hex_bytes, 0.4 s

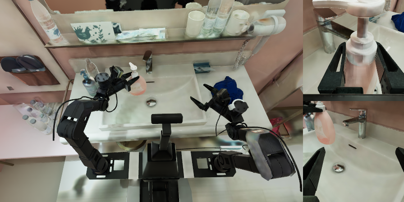R 220 642 428, -72 -3 69, 69 -3 72, 95. L -96 652 541, 77 8 63, 64 -3 -77, 34. Camera 879, -1 86 51, 100 1 0

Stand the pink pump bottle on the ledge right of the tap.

71D699D4AE0A7E97FF11E86C9BF8D05267CB819FFF
